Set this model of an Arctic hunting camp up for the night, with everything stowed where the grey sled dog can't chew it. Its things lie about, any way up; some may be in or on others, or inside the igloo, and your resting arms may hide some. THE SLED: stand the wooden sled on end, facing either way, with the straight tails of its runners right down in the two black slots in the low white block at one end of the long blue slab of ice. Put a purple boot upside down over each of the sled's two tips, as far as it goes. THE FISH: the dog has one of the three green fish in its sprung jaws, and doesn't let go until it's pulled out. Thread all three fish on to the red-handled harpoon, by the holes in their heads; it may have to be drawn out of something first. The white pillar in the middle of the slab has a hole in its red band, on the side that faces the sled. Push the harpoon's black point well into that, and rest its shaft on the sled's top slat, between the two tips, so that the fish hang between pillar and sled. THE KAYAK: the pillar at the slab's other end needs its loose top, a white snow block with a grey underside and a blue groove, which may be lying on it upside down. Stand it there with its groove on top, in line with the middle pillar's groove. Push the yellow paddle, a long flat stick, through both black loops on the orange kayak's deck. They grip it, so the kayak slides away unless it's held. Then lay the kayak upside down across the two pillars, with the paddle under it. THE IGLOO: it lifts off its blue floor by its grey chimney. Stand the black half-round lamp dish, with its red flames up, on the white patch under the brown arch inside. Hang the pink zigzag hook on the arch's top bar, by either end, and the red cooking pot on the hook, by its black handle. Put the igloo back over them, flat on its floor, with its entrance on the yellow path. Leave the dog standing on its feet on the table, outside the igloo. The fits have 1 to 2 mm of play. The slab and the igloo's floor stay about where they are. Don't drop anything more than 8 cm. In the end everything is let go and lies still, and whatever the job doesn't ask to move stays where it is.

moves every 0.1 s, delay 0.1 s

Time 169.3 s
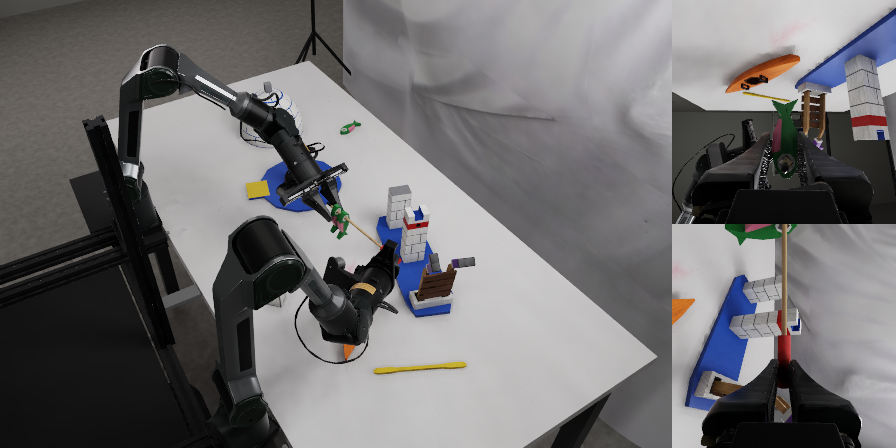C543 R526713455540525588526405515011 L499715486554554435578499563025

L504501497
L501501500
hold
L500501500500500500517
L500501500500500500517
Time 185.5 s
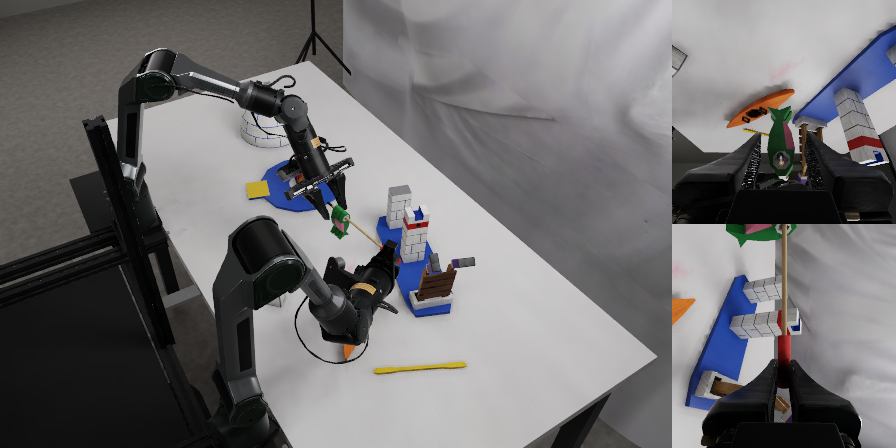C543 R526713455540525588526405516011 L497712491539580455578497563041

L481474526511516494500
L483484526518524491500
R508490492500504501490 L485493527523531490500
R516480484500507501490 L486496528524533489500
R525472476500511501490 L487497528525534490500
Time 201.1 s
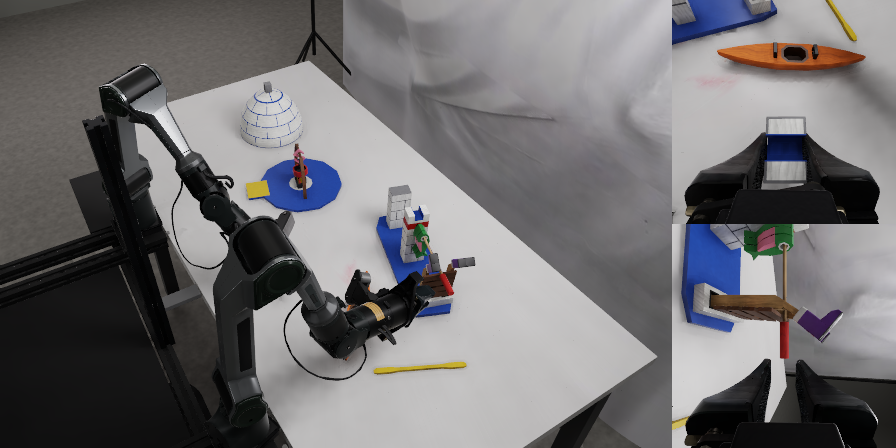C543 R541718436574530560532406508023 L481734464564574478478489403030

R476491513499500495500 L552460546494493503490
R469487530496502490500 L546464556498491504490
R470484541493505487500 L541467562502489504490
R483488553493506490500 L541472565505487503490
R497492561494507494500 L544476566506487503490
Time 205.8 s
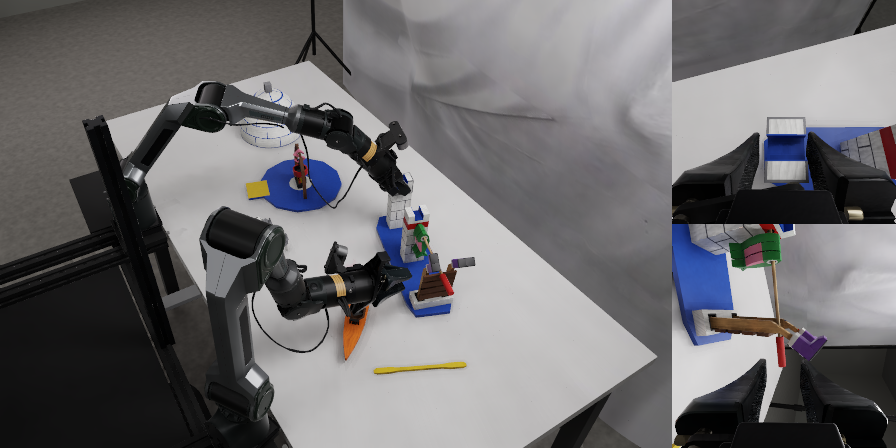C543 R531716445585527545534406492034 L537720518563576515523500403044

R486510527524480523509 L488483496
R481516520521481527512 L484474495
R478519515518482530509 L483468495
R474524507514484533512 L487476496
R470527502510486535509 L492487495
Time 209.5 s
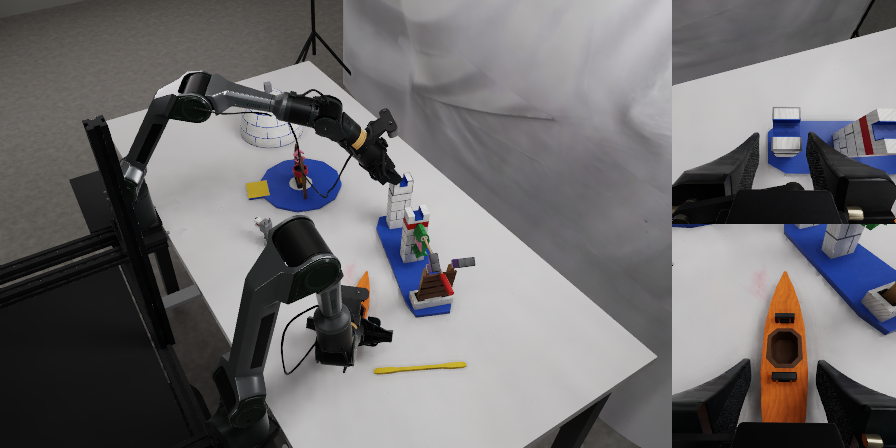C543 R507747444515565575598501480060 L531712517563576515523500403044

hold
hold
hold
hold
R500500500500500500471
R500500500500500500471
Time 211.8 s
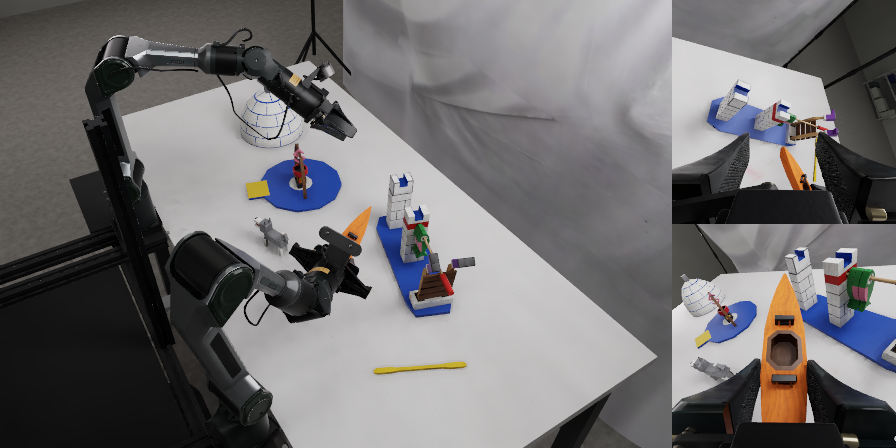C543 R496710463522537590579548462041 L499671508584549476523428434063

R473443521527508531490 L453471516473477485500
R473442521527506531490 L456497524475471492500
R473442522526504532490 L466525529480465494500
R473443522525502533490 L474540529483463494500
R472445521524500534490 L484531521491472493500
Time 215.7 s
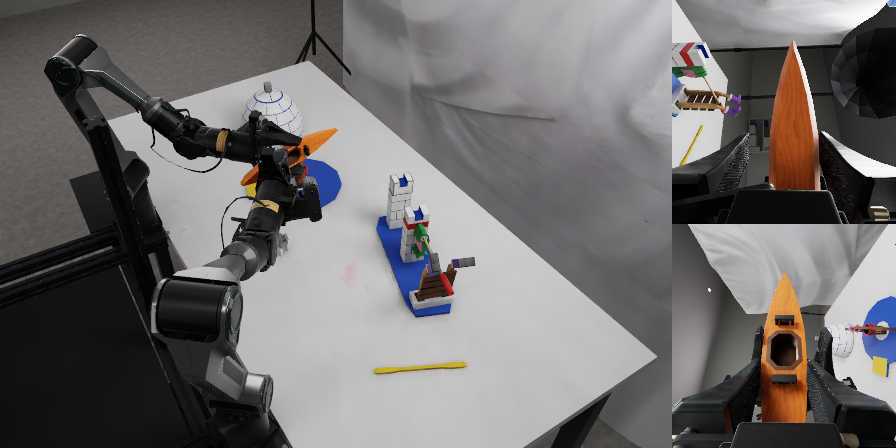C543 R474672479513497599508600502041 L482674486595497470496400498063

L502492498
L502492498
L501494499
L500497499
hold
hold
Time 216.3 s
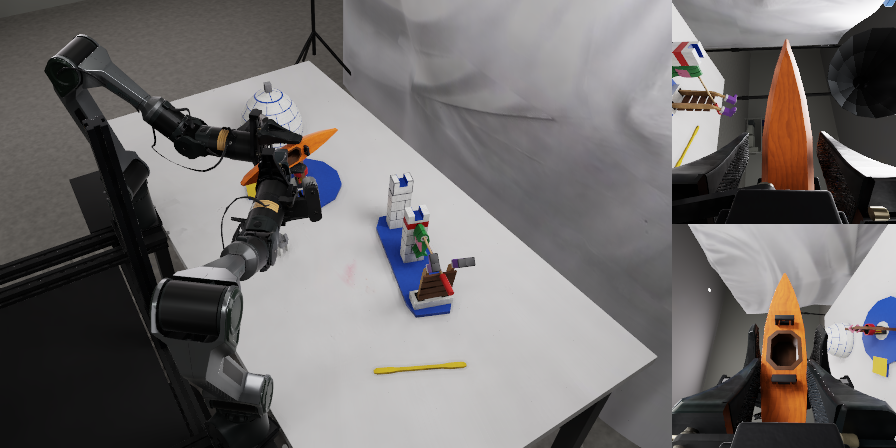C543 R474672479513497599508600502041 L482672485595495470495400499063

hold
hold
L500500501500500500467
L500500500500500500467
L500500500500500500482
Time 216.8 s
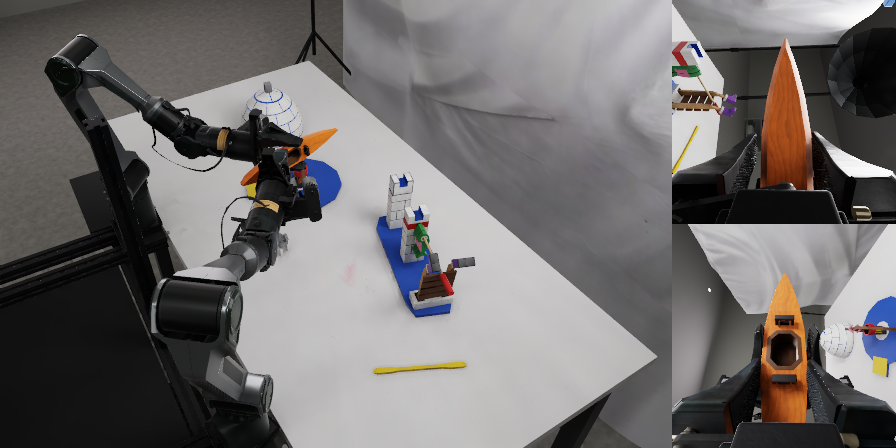C543 R474672479513497599508600502041 L482672485595495470494400499042

L500500500500500500490
L500500500500500500490
L500500500500500500490
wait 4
R500500500500500500516
R500500500500500500516
R500500500500500500511
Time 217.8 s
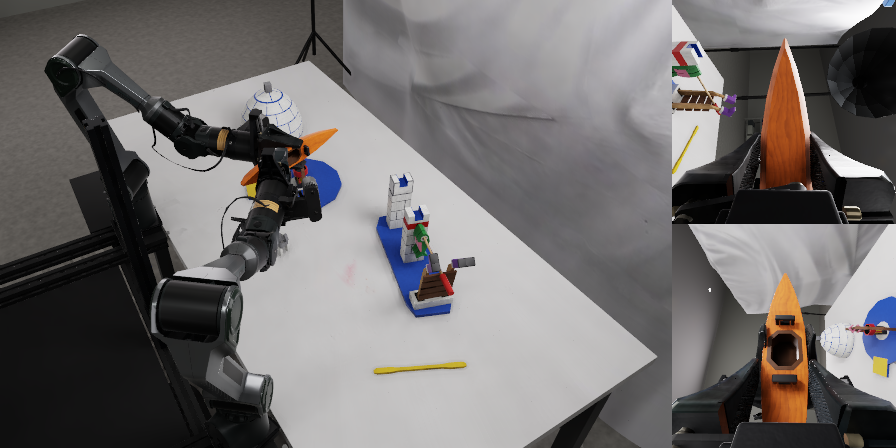C543 R474671479513496599508600503054 L482672485595495470494400499042

hold
R498502486
R496503473
R506502464498504500500
R517499461498508501500
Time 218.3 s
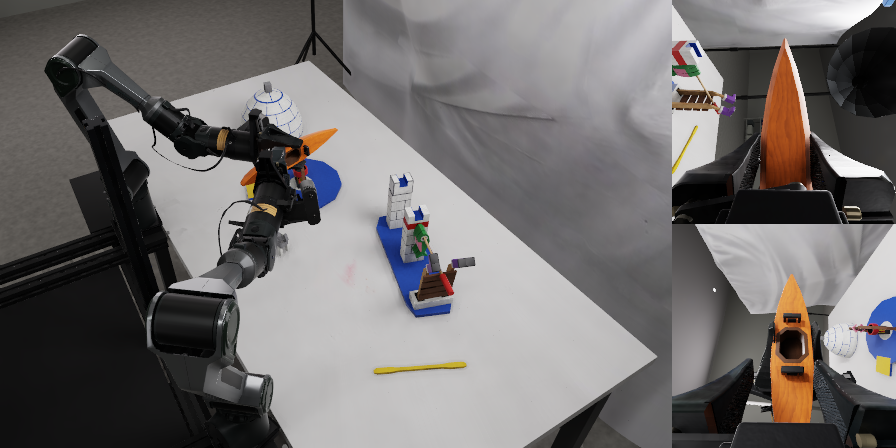C543 R473669473514494599508600505055 L482672485595495470494400499042

R536495459497515501500 L509510492504502505490
R550491457496520501500 L517519483508504510490
R555490451496524501500 L527533470514507516490
R554488447496525502500 L532543461518509520490
R542488450497522502500 L532552457522509523490
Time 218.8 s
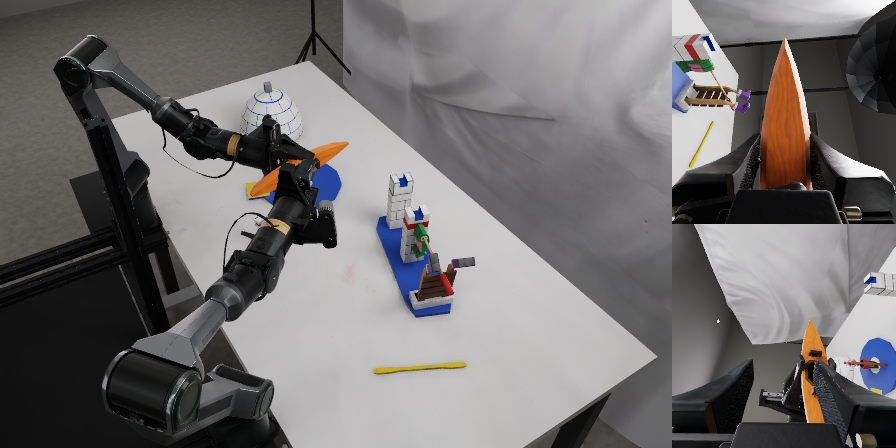C543 R494661452544494590509600502055 L491682476592516464511402485042

R533490453497519502500 L530558457524509524490
R518497471498512502500 L526563461527509523490
R508503486498505502500 L523565464528509522490
R503504496 L518566470531508522490
R502505499 L514566474532507523490
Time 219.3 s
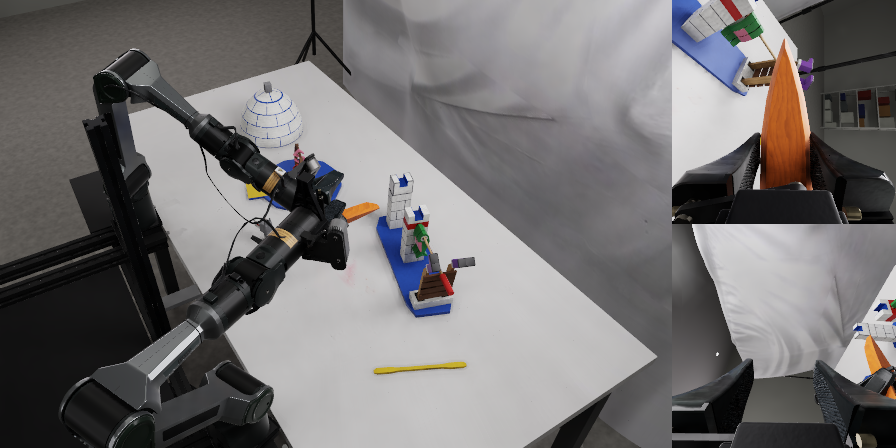C543 R500658443555494583508600502055 L502706461577553466535419452042

R502505499 L509564481534506522490
R501505499 L505562486535505520490
R501504499 L501559493536504518490
R501503500 L499556498536503517490
L496549503536501515490
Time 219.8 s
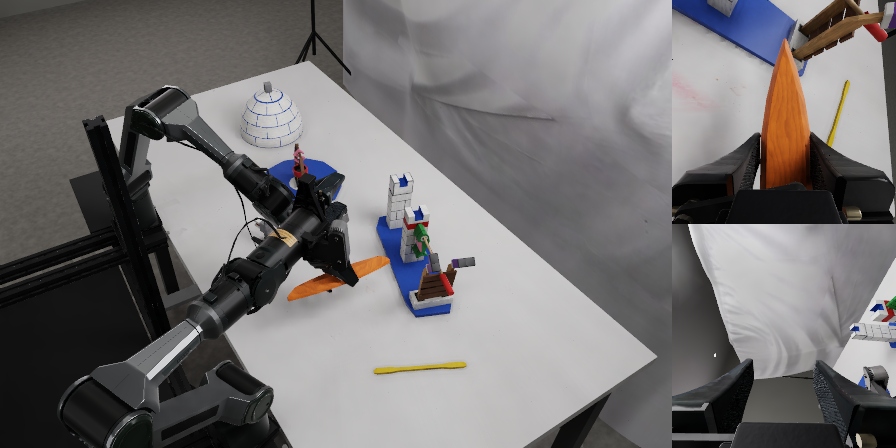C543 R500659442555496583508600500055 L505732453556583493547462420042

L494543506535500514490
L493536508528499510490
L493531508521498507490
L496522508512498503490
L498515506507498501490
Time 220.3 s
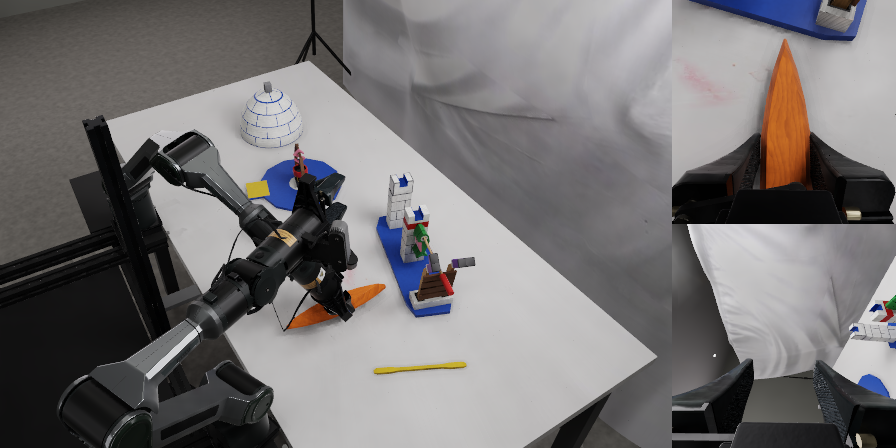C543 R500659442555496583508600500055 L503748453544587521547498412042

L500506506504498500490
L500500505502498499490
L499500505
L498500505
L498500505
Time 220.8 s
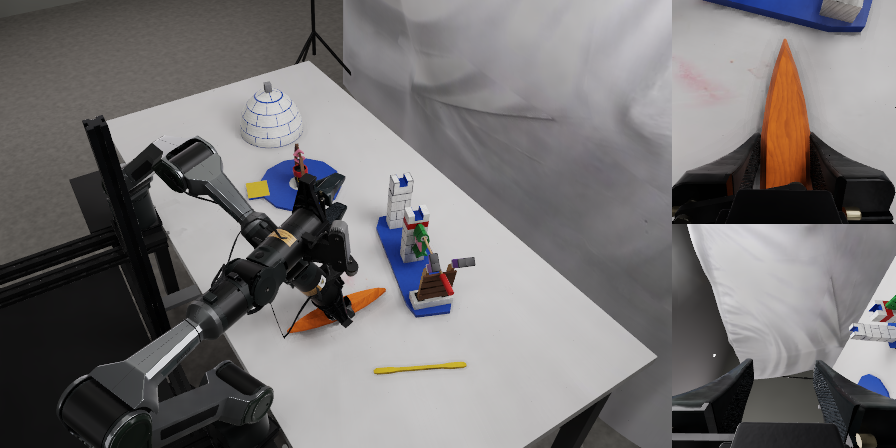C543 R500659442555496583508600500055 L503749454544587522547499412042

L498500505
L498500505
L498501504
L498500503
L498500502
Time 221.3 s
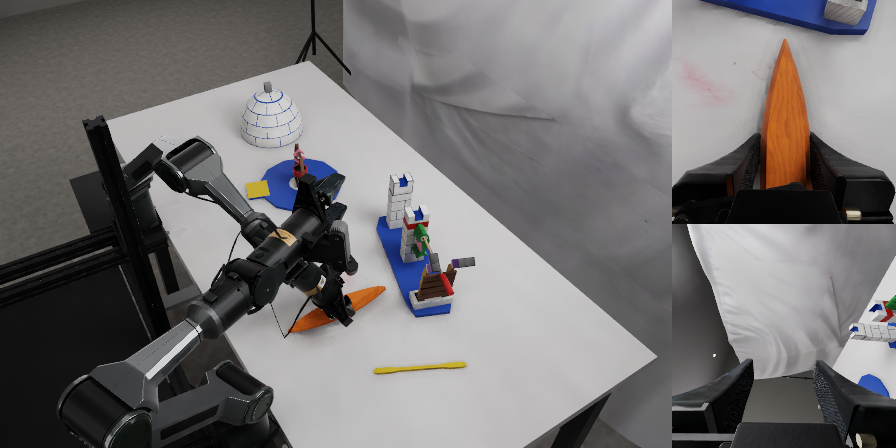C543 R500659442555496583508600500055 L503749454545586524549499413042

hold
hold
hold
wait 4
R510512502491503499500 L500500500500500500515
R521524504483506499500 L500500500500500501515
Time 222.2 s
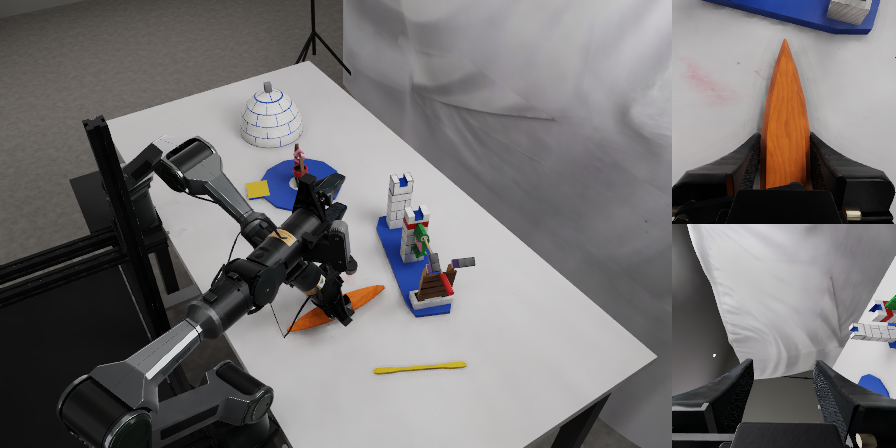C543 R502661442556499583508600496055 L503750455544586525549500413051

R532540505472507500492 L500500500500500500510
R538550504464508501492
R539556500461505502489 L497490497
R538559495461503503493 L493481495
R534560490461500505491 L490473493
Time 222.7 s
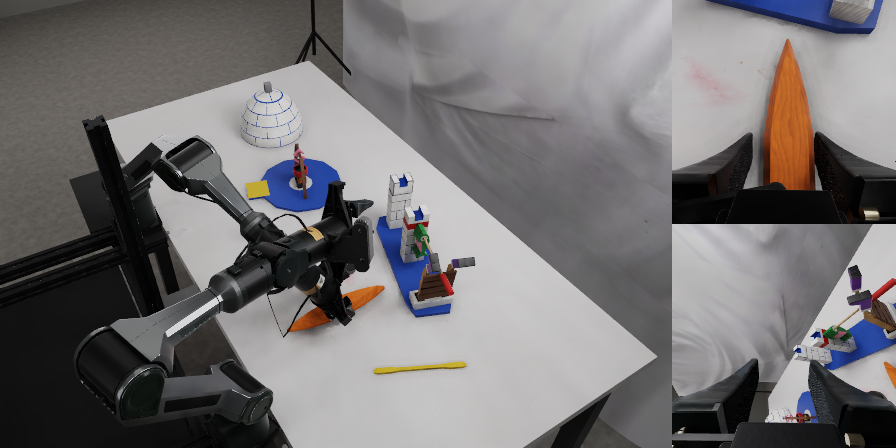C543 R515679443564533570505588453043 L502748455544586525549500413056

R531561486462498508493 L488470493
R526562481463496511490 L491480495
R523563477464495513492 L495491498
R519562473465493516493 L498498500
R516561471467492518500
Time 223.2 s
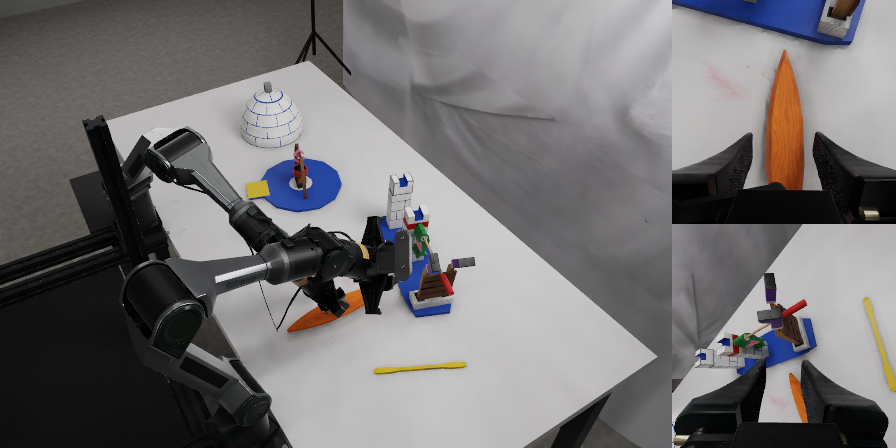C543 R527706435553573543497553415030 L499740453545586525549499413056

R513559469469489521500
R511557469471488524500
R511555471473486526500
R512554474476486528500
R514549481481487526500
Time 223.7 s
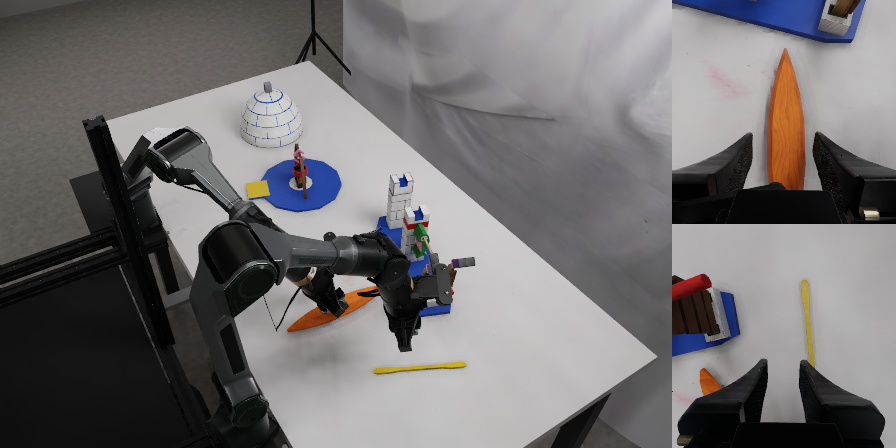C543 R534732422516598511502511401029 L499740453544586525549500413056

R516542487485489523500
R510525493491493515500
R503512496496496508500
R498503498498498504500
R497501499
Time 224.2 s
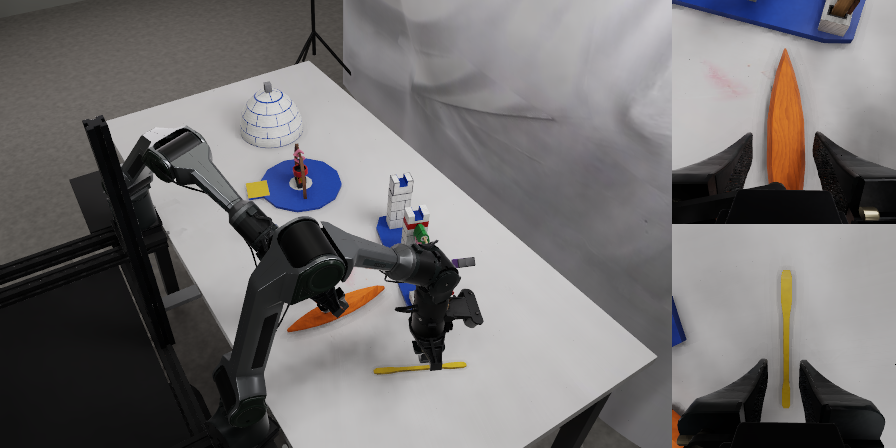C543 R539740420501600503508503400029 L499740453544586525549500413056

R497501500
R497501500
R498501500
hold
hold
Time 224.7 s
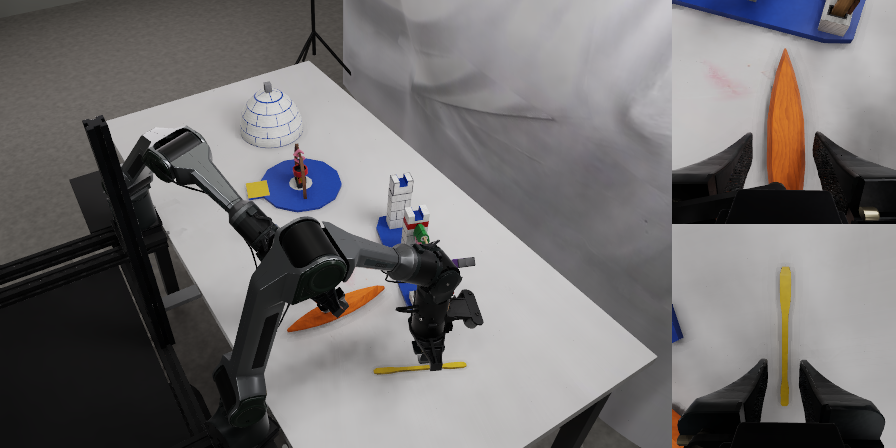C543 R538740419499600502509502400029 L499740453544586525549500413056

hold
hold
R500510501
R500520500
R500525500
R500526500
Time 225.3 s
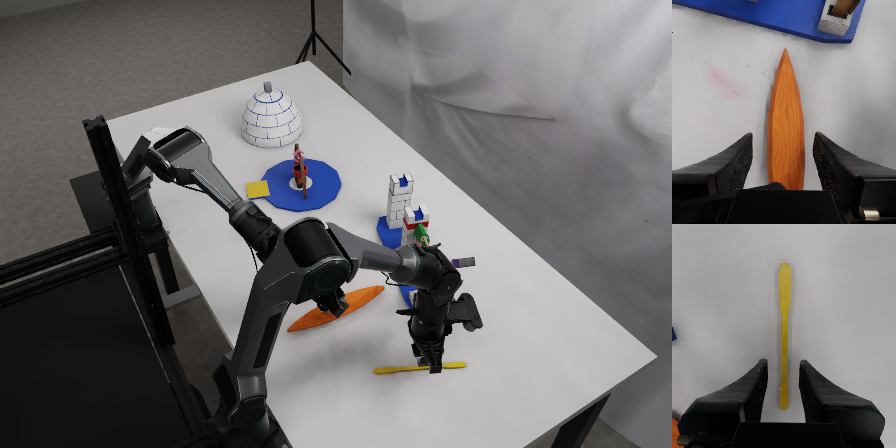C543 R538744419498600502509502400029 L499740453544586525549500413056

R500521500
R500516500
R500510500
R499505499
R499503499
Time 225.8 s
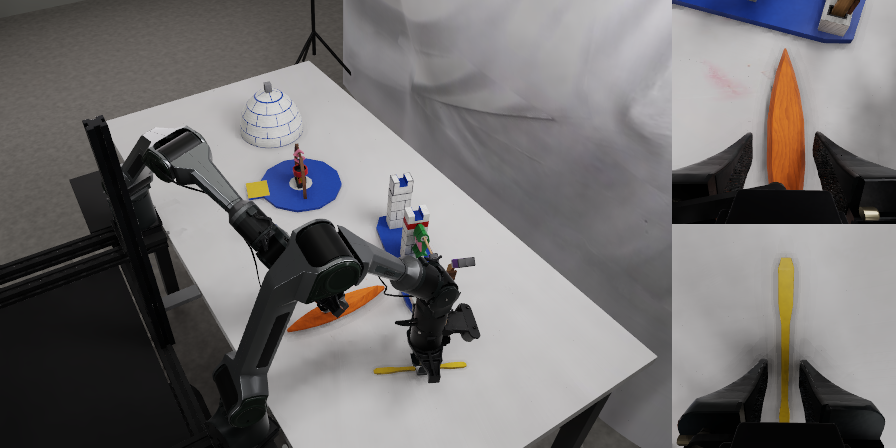C543 R538750419498600502509502400029 L499740453544586525549500413056

R499503499
R499502499
R499502499
R499502499
hold
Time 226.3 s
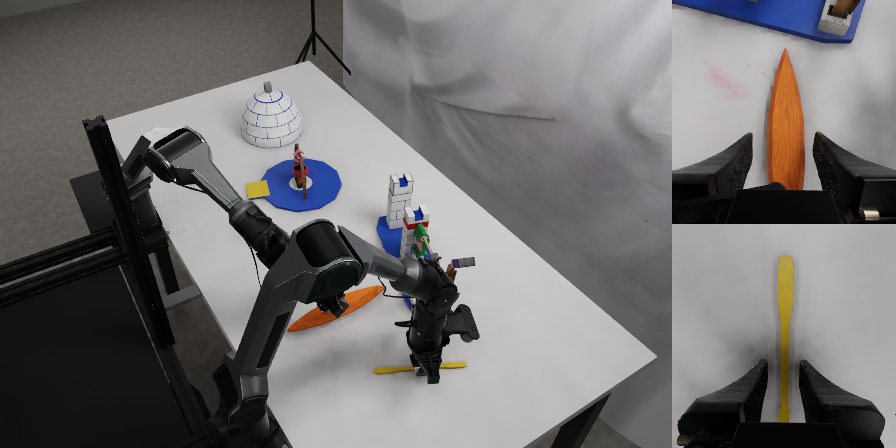C543 R538750419498600502509502400029 L499740453544586525549500413056

hold
hold
hold
R500500500500500500470
R500500500500500499470
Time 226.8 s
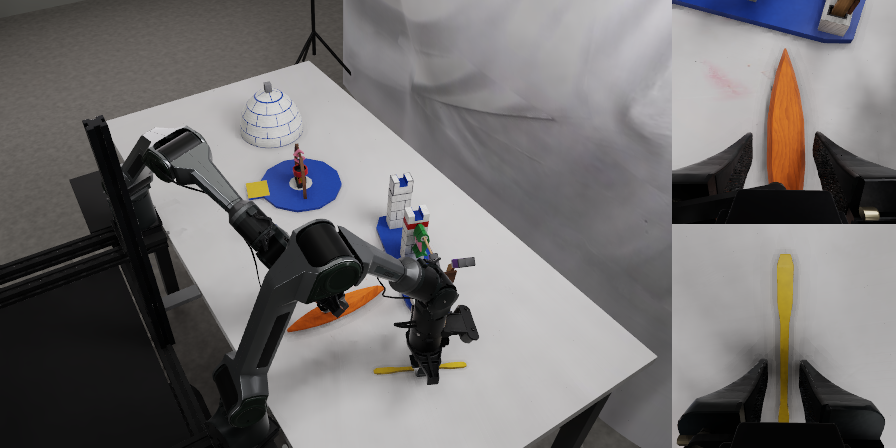C543 R538751419498600502509502400015 L499740453544586525549500413056

R500499500500500499485
R500499500500500500495
R500500500500500500495
R500500500500500500495
L495500498499508503500
L491500497497517506500
R498486502501500500495 L485498493495528507500
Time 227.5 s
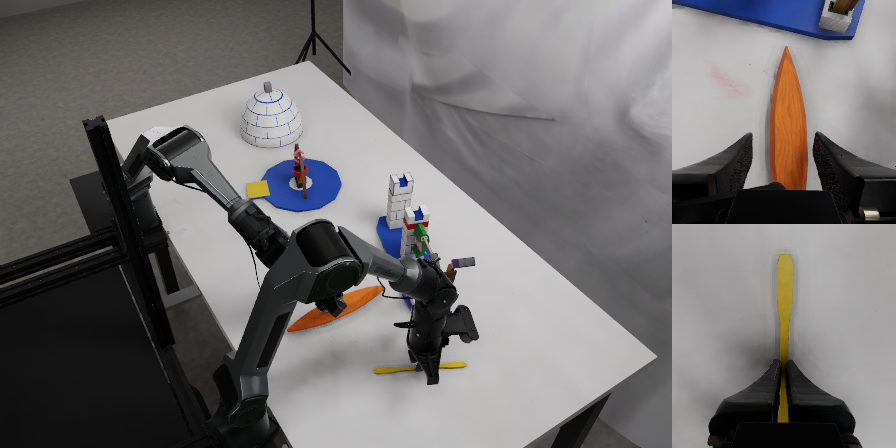C543 R538751419498600502509502400006 L496740453542588522543502410056

R495473504502501500495 L483495490493535505500
R479470518507504501495 L481490490492539501500
R464473530512506503495 L480486491491540497500
R448480544518511505495 L480481496492539490494
R441484551521514506495 L481477500492538485494
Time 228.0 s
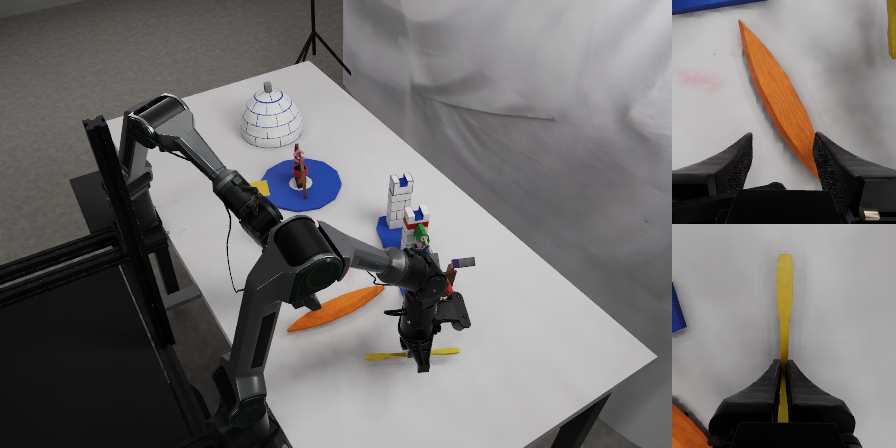C543 R526742427497599513503514401006 L485735452542590489487494401052

R444483560523518506495 L483473508496534478491
R451481566524520507495 L485469515498532473493
R458478571523521509495 L487467526503526469491
R462476573522521511495 L488466535508522465493
R462474571520520513495 L490470541512515466492
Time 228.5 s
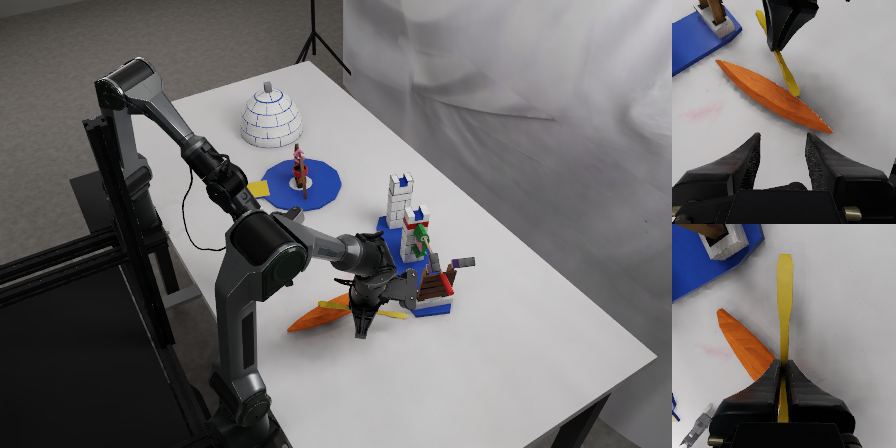C543 R506735453493591542477539411006 L475725462561573469447509416038

R475480548514514510495 L495478533511508474495
R474479547514515511495 L495479541515504474500
R474478544513514511495 L493481545516501476500
R471476546513514512495 L491482548518500476500
R480481532510510509495 L496487532512498484500
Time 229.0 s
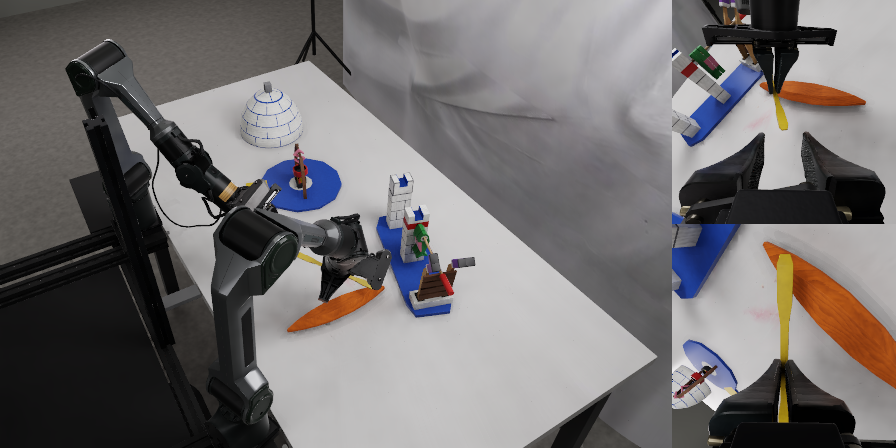C543 R494730470489582556455546423006 L469719478579557476447543427034

R492485519507506505495 L502490517505498490500
R499488511504503502495 L505493507501498495500
R501490508503502501495 L505495504499498497500
R501490508503502500495 L504496503499498497500
R501491507503501500495 L504496503499498497500
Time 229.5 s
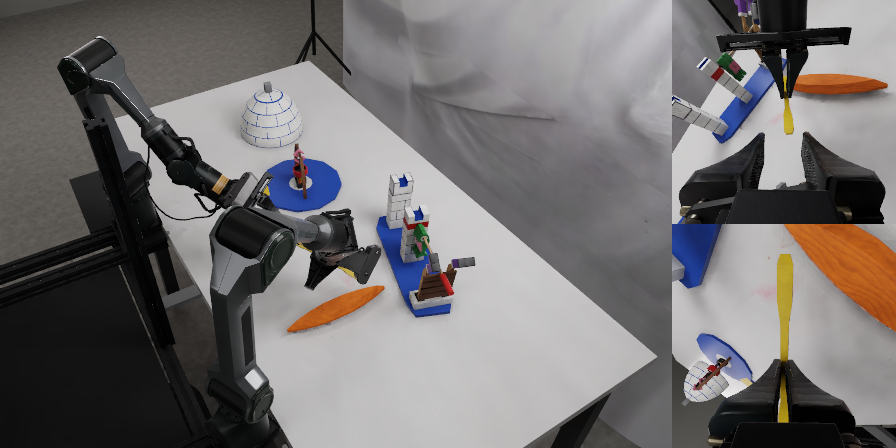C543 R493729472489581558451547426006 L470717480582553479450548428034

R501492505 L504497502
R500495504 L502498501
R499497502
hold
hold
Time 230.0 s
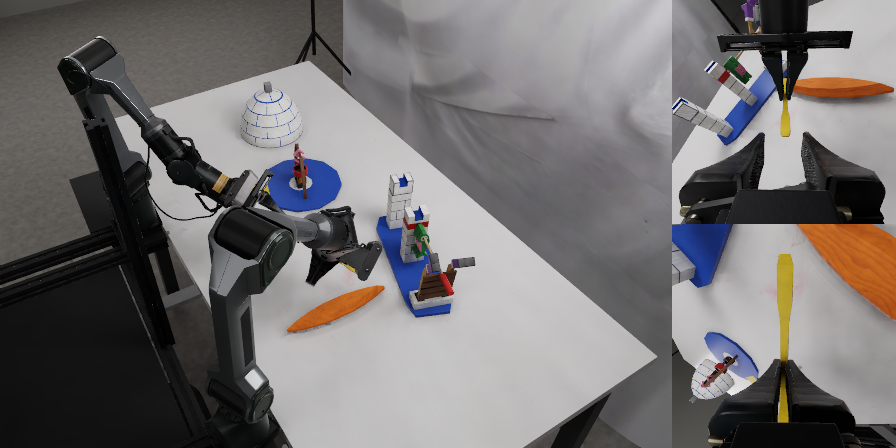C543 R493727473490580560451548428006 L470716481583552479452548427034

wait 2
L509506498
L517511496
L522513494
L524509492
L520505493
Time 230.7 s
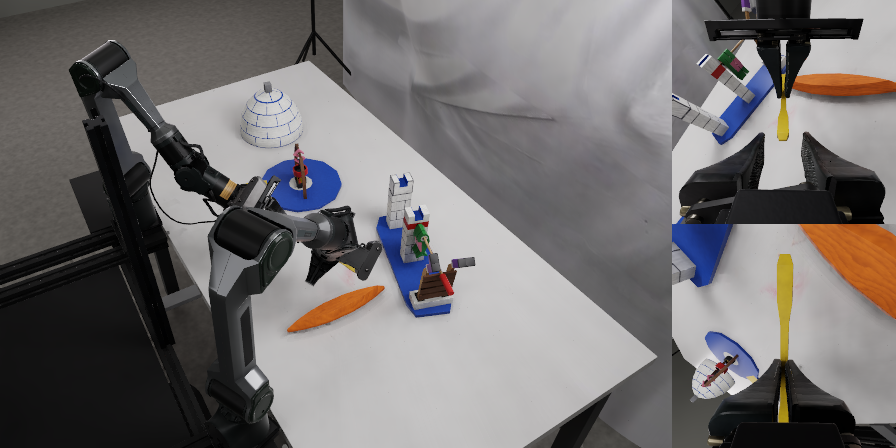C543 R493727473490579560451548428006 L476722480582553480452547426034

L516503494
L510500496
L507499497
L505498497
L504497497
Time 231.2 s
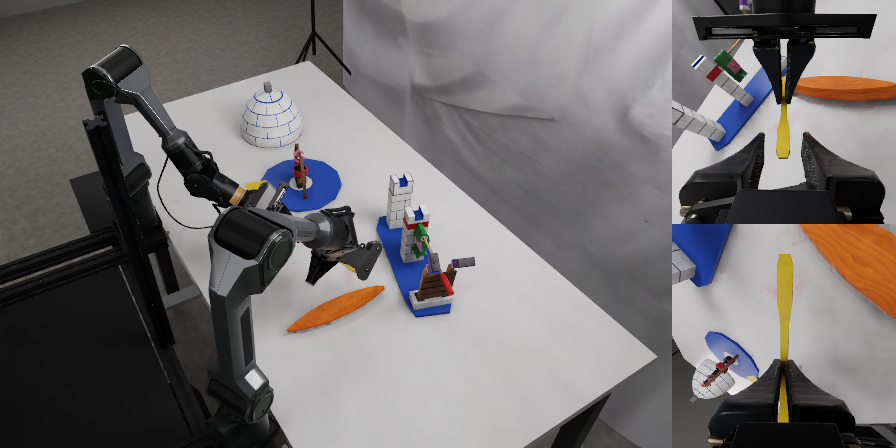C543 R493727473490579560451548428006 L478723479583553480452547426034

L504497498
L504497498
L503497498
L502499499
hold
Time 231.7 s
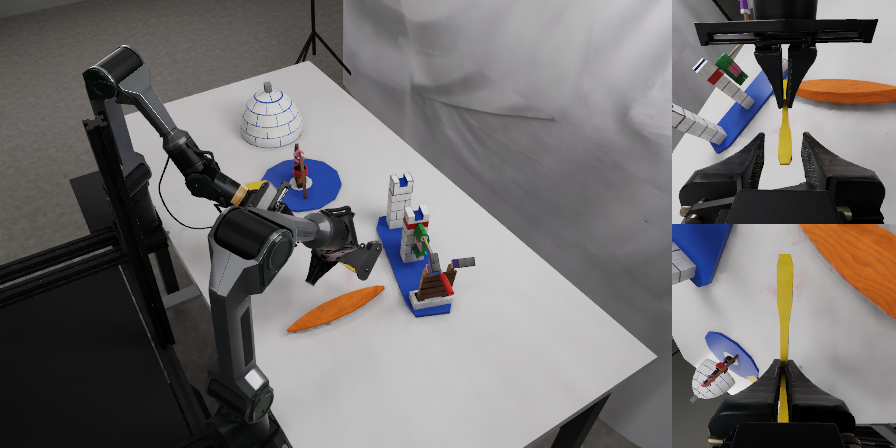C543 R493727473490579560451548428006 L479722478583552480452548426034

hold
hold
hold
L500500500500500500471
L500500500500500500471
